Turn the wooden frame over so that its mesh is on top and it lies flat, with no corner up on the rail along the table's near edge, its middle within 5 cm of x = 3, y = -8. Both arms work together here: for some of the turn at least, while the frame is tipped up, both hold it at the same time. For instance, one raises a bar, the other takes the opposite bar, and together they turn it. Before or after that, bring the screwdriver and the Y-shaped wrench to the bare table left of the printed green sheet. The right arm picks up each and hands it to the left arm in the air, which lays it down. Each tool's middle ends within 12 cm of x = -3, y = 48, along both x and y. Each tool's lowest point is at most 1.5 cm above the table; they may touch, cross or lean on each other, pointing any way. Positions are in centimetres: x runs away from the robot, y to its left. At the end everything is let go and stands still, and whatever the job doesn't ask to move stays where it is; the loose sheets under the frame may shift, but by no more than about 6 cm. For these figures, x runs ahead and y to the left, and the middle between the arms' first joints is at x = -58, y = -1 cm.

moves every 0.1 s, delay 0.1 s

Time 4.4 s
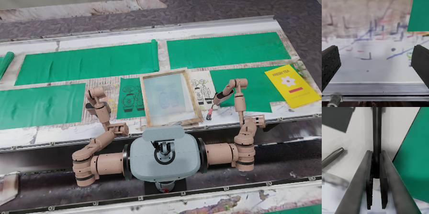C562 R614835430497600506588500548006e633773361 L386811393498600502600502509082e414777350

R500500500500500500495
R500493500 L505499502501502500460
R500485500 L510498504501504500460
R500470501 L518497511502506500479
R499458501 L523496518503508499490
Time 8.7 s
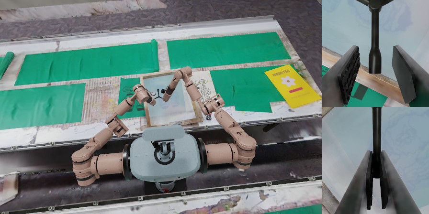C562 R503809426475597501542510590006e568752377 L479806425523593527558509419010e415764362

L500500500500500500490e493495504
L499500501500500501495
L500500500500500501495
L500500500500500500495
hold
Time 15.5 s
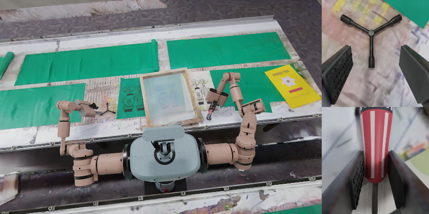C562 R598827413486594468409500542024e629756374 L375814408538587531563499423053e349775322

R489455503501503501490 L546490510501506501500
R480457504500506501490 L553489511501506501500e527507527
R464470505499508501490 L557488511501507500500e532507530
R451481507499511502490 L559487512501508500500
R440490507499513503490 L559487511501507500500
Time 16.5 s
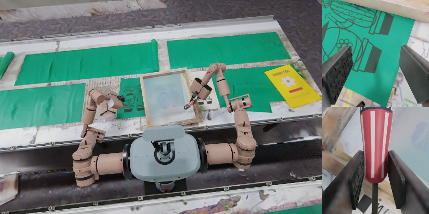C562 R550807421467591476437497577024e605754381 L433803417544587522543501410053e378774348

R433498506499514503490 L560486506501507500500
R433498506499515503490 L559487506500507500500
R433498506498514503490 L558487506500507500500
R433497506498514503490 L557487507501507500500
R440497505499513503490 L549488506501506500500
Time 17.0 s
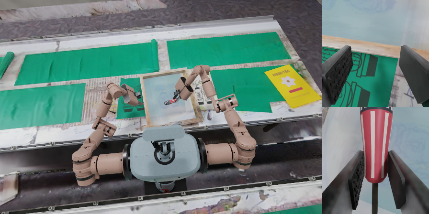C562 R516807426457589485462498593024e586754381 L463797420546587517532501405053e396768359

R447497504500511502490 L543490505500505500500
R463498503499508501490 L531493504500504500500
R476498501499504501490 L521495503
R489499501 L510497502
R497499500 L503499501e496495503
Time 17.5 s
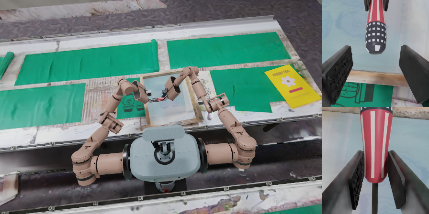C562 R499806427454588490475498597024e575751380 L478793422547587514526502404053e406762363

Le494497502
hold
hold
hold
L501503500
L502506501
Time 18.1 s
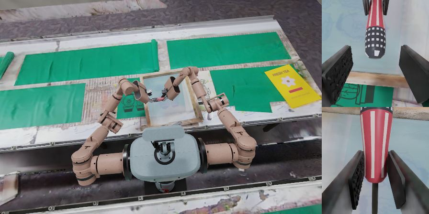C562 R499806427454588490475498597024e574751380 L478793422547587515526502404053e405762364

L506511502
L508516502e496502499
L510519502500499501500e495502499
L508520504
L507516503
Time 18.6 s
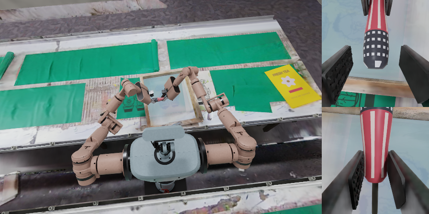C562 R499806427454588490475498597024e574751380 L482801424546588516528503404053e405762363

L506512502
L504507501
L502504500e491496502
L501502500500500499460e490496502
L498501500500500500460
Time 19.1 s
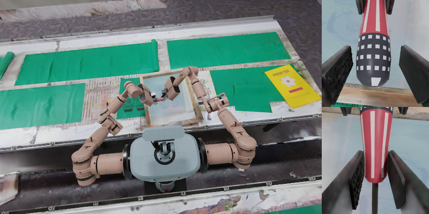C562 R499806427454588489474498597024e574751380 L484805424546587515527502404029e405763363

L500500500500500500471
L500500500500500500471
L500500500500500500471
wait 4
R500500500500500500531
R500500500500500500531
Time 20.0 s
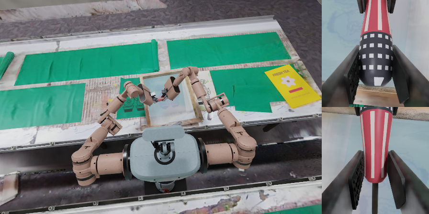C562 R499806427453588489475498597037e574751380 L484805424546587515527502404029e404763363

R500500500501500500517
hold
hold
hold
R503495501
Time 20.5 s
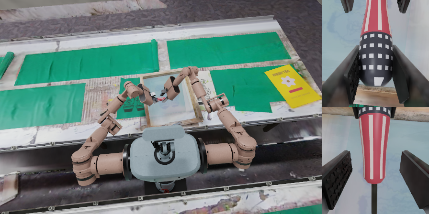C562 R498805428453588490475497597054e575752380 L484805424546587515527502404029e403763363

R506489502
R514486504500504501514 L493500500500499500490
R521485507500509501514 L485501499501498500490
R528493511500515500500 L470502498501496499490e472509492
R532499514500520500500 L458503496500494499490e464512488
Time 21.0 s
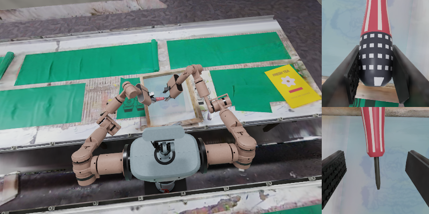C562 R506799430451587497489498599067e581755379 L478805424546587517530503405029e397765361

R535506514500523500500 L445504497500492499490
R536511514500525500500 L437505497501490498490
R536513514501525500500 L433506498501490498490
R536512514501525500500 L433506498501490499490
R535512514500526500500 L433505498500490499490e467514472
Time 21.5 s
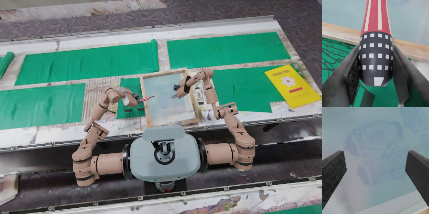C562 R524803438454587519535498594067e593768374 L446806423545585527546504411029e377772350

R535512514500526500500 L434505498500490498490e471512471
R535512514500525501500 L435505498501490498490
R535512514500525501500 L434505496501490499490
R535512514500526500500 L434505495500490499490
R535512514500526500500 L434505494501490498490
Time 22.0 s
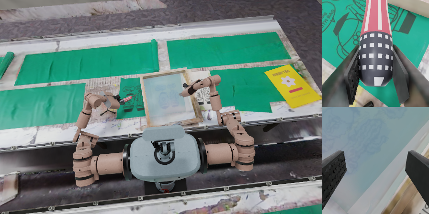C562 R543809446468587538576500565067e598778367 L412808422543583535561503421029e360776335

R535511513500525500500 L435506492501490498490e482507468
R535511513500525500500 L436509490500490499490e486507470
R530509512501523500500 L438513491500490498490
R526508510500519500500 L438517490501490498490
R517506507500513500500 L439521490500490498490
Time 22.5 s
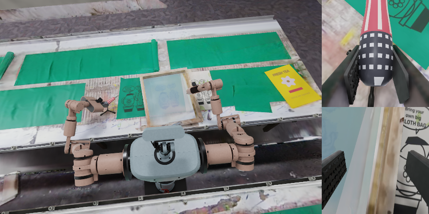C562 R560814453487587548597500526067e598782363 L379813419539581545573502432029e351778321

R511503505500509500500 L440525490500490498490e497506478
R505501502500504500500 L444525492500491498490e501507484
L449525494500491498490
L461524496500493499490
L471524497500495499490
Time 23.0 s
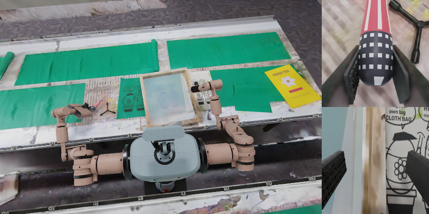C562 R563815454491587549598500518067e597782362 L351826416533580551583501444029e348780312

L485520499
L494516499
L499510499500500500526
Re506499501 L500505500500500500526
Re506499501 L500502500500500500514
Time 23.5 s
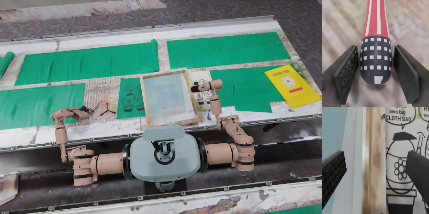C562 R563815454491587548598501518067e598782362 L347833415533579551584500446054e348780310

hold
hold
hold
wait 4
L499493499
L498485498
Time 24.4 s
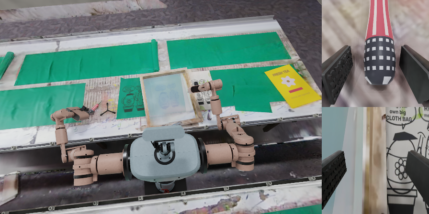C562 R563815454491587549598500518067e598782362 L347833415533579551584500446054e348780310

L501475499
L505467501500498500500
L517467509499496501514
L529471517498494501514
L544481525497493501500e524509530
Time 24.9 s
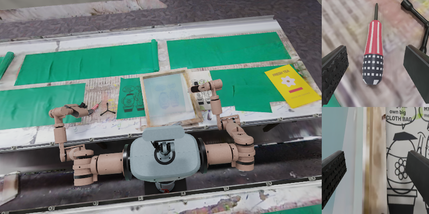C562 R563815454491587549598500518067e598782362 L354818418530581551588498452067e350779315

L554489531497491501500e536513538
L562492532497490501500
L563493530497491501500
L563492525497491502500
L564492520497490501500e556505536
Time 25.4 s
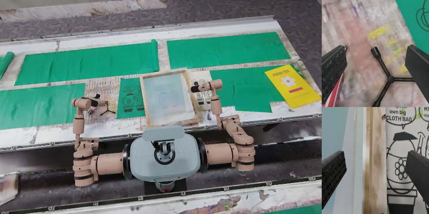C562 R563815454491587549598500518067e598782362 L383814432517585550596497472067e369783332

L565493516497491501500e561503533
L566494513496490501500
L565496509496490501500
L566497506496490501500
L567500500496490500500
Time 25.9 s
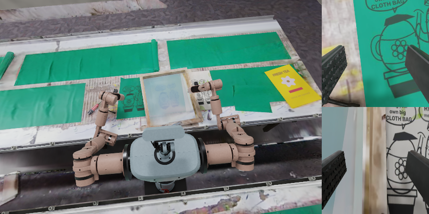C562 R563815454491587549598500518067e599782362 L416813437505589546600497493067e398783345

L567502495496491501500
L566504492496491501500
L567504492496490501500
L559503493497491501500e532483510
L552502494497493501500e522481512
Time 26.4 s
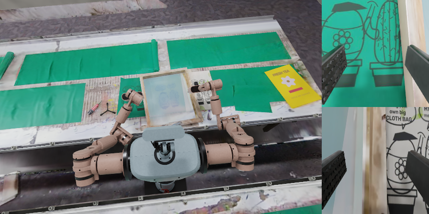C562 R563815454491587549598500518067e599782362 L450815433496592540599498514067e423778350

L533502499498496501500
L522500503499498500500
L510500502
L503499501e497496505
Le496497504
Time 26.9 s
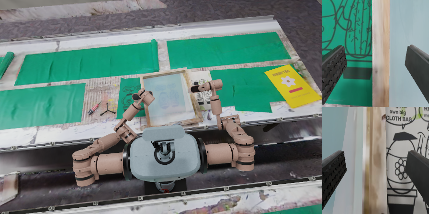C562 R563815454491587549598500518067e599782362 L460815433494593537598499519067e429772353

hold
hold
hold
R500504500 L500504500
R500507500 L501508500
R501515499 L501515500
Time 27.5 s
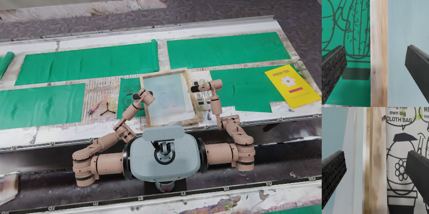C562 R563816454491587549598501518067e599783361 L460816433494593537598499519067e427772354

R502521500 L502521500e484501504
R502524499 L502525500e480500506
R502525499 L499527500
R501521499 L500520500
R501516499 L500516499
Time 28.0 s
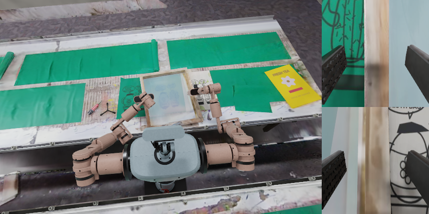C562 R564827454490587549598501517067e599786358 L462828433494593537598499519067e422773354

R500509500 L500510500e489496506
R500505500 L500506500e487493508
R500502500 L498502500
hold
hold
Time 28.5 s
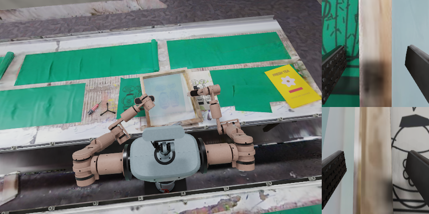C562 R564829454490587549598501517067e600787356 L461831433493593537598500519067e419773355

hold
R500500500500500500460 L499500500500500500460
R500500499500500500460 L500500500500500500460
R500500499500500500460 L500500500500500500460
R500500500500500500468 L500500500500500500468
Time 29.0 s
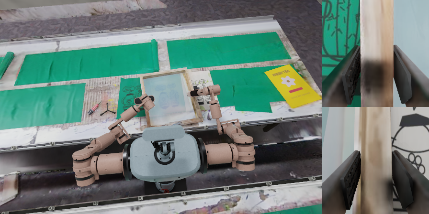C562 R564830454491587549598501518028e600787357 L461831433493593537598500519028e419773355

R500500500500500500473 L500500501500500500473
R500500500500500500473 L500500500500500500473
R500500500500500500473 L500500500500500500473
R500497500 L500497500
R500494501 L500495500
R499487503501499498490 L499492500500499499490
R498479505501498497490 L500489500501498497490
R496467509502497495490 L500487500502497495490e488499503
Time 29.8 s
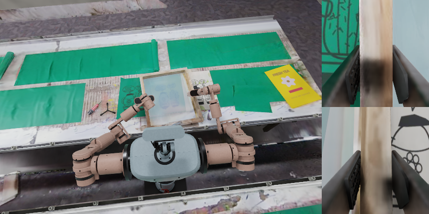C562 R564826454492587548598498519028e599784360 L461829432495593536598498519028e418774355

R495459512502496493490 L500487498502496493490e485500502
R492451515503495491490 L500487498503495491490
R491446518504494489490 L501489497503494490490
R489444518504494489490 L503491496503493489490
R487442517505493488490 L504493496504493488490
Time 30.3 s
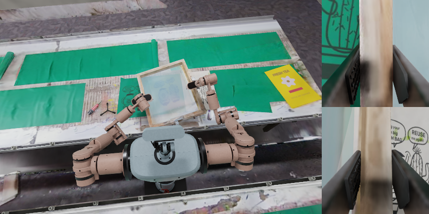C562 R560801462502585552594481528028e593770372 L463823430507591541594481528028e412777352

R485442515506493488490 L505494495505493487490e484515487
R483442514506493488490 L507494495505493487490e485514487
R482443513506493487490 L508494496505492488490
R480443512506492487490 L509494497505492488490
R479443511507492488490 L512494498506492487490
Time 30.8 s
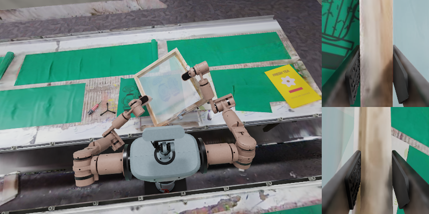C562 R552773469514578561582457537028e583751381 L467819428521584550582457537028e407786344

R477444509508492487490 L513495499507492487490
R475445507508492487490 L515496499507492486490e498518476
R473445505508491487490 L517496501508492486490e499517476
R471446503509491486490 L518496503509491486490
R470447501510491486490 L518496505509491486490
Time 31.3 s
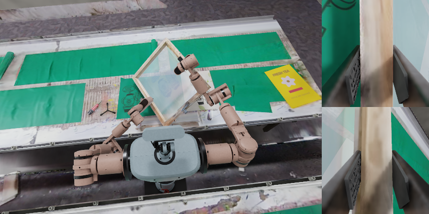C562 R539745472522564574562433540028e572733384 L476816429532568566562433540028e408795331

R469450498511491486490 L520497507509491487490
R468452496511490486490 L521496509510491487490
R469457494511491487490e491477497 L521496511511491487490e515510475
R470461492511491488490e494480498 L520497513511491487490e516507479
R475468493510492490490 L517497512509493490490
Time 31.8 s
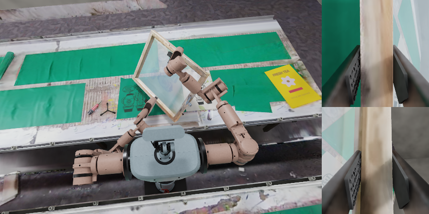C562 R523722470521543588537413533028e565722382 L487814435534546582537413533028e416801318

R479475493508494491490 L515497510507495492490
R486484494506496494490 L510498508505496494490
R491488496504497496490 L506498505503497497490e498499504
R495494498502498498490 L503499502e491499509
R499497500e503495501
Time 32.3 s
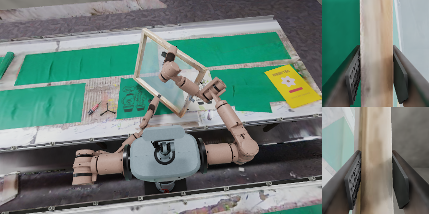C562 R517715468519533592527408528028e563719382 L492812438532536588526408528028e421802314

Re503495501
hold
hold
hold
L500500500500500500535
L500500500500500500535
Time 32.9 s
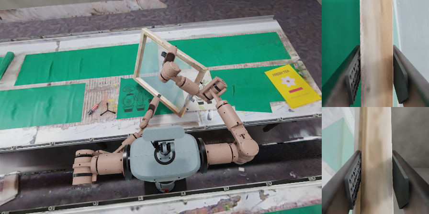C562 R517715468519533592526407528028e563718382 L492812438532536588526408528041e420802314

L500500500501500500520
hold
hold
hold
R499498499502499500490 L498498496
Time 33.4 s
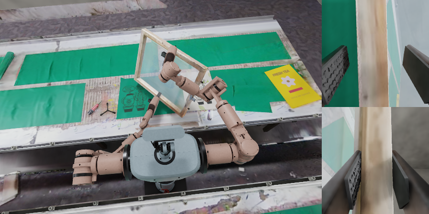C562 R517715468519533593525407528028e564718382 L491811439532534588526407527062e419802315

R498494498503498499490 L496496492499500499500
R497490496506495498490 L488492494498501498520e479501506
R497486495509493497490 L482489498497502497520e470499512
R497485492512491497490 L473486506496503496506
R496484490514490496490 L466483512495503494500
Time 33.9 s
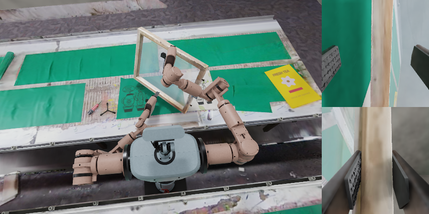C562 R514709465509519598519403517028e571721384 L485807437536538585522408531081e408800319

R496488490514489495490e533507509 L459479520494504493500
R496491490515488494490e537507508 L456478525492505492500
R497497489516488494490 L452476528492504492500
R498503489516489494490 L451475529492504492500e443462532
R497511489515488495490 L451475520492505491500
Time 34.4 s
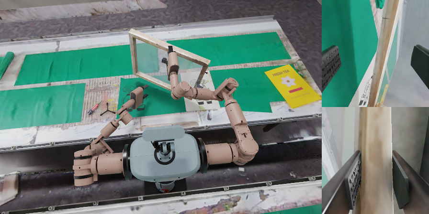C562 R511705459487491599508401492028e589727387 L463797449549544575512411544081e381788334

R496515489515488494490 L452475511491504491500
R497522489516489494490e538516498 L452476504491504492500
R497528489516489494490e536517495 L453476499491505491500
R497536489516489493490 L454476496491504490500e457461498
R497542489516489493490 L455475495490504490500e468468496
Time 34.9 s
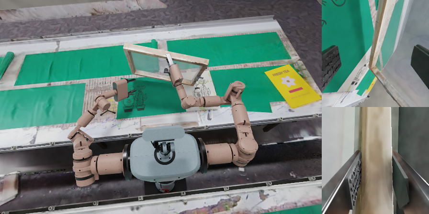C562 R507716452463465586506407465028e606738385 L440785450564546562503419558081e355766341

R498546490515490493490 L464473496489504489500
R498548490514491493490 L470471498488504488500
R499543492511493494490 L479469503489505489500
R499537494510495495490 L486468506489505488500
R500525497507498497490 L493469510490505489500
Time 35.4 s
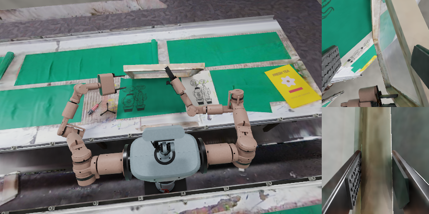C562 R505739447445452569508416447028e615752380 L426771449578544544495434575081e349752346

R500517498505500497490 L498472512491505490500
R500509499 L501478510493503492500
R501504500 L502484509495502495500
L501492506498501498500
L500497503
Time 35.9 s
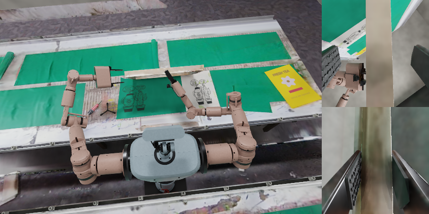C562 R505743447444451566505418443028e614755378 L426762453585539535493443582081e356743355

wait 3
L502502502
L506503503
L512506504
L517508506
L521510507
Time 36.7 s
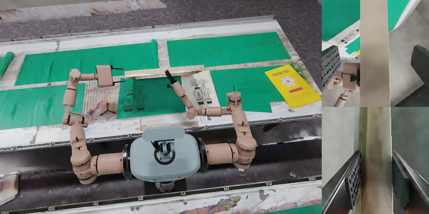C562 R505743447444450566505418443028e614756378 L430763455585538535492443582081e359743357

L522510508
L518509507
L515507506
L509505504e512505505
L505503502e509505503
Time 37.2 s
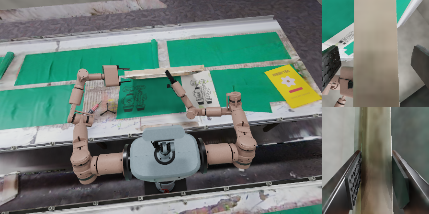C562 R505743447444450566505418443028e614756378 L439767458585539535493443582081e364744360

L503501501499500500460
L501501500499500500460
L500500500500500500460
L500500500500500500460
L499501500500500500460
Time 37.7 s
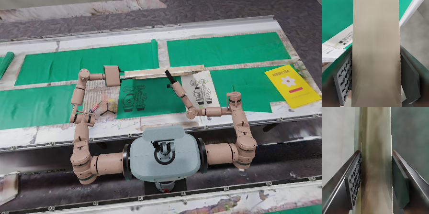C562 R505743447444450566505418443028e614756378 L440768458585539535492444582041e366745361

L499501500500500500460
L500500500500500500460
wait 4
R500500500499500500535
R500500500500500500535
R500501500500499500521
hold
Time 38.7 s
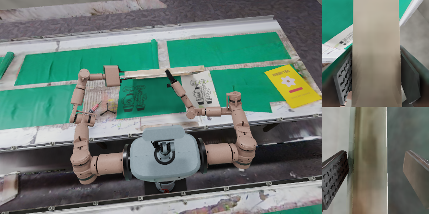C562 R505742447444449566505419442062e614755378 L440768458585539535493443582041e366745361

hold
hold
R504504495
R509507491
R522513487
R533518485
